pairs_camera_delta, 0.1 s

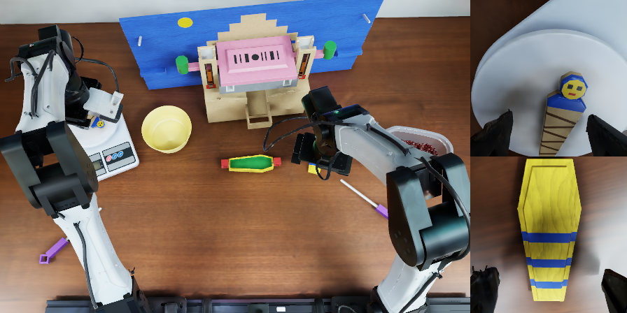R 195 13 928, 3 28 96, 97 24 -10, 76. L -352 -100 934, -6 33 94, -15 93 -34, 64. Camera 895, -1 -35 -94

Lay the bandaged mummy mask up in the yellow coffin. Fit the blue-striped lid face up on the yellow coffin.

R: position x=+0 y=+2 z=+3 rotation rx=-0.4 ry=+0.2 rz=+0.2 | L: position x=+2 y=+2 z=+5 rotation rx=-0.4 ry=+0.1 rz=+0.0 grip=-1
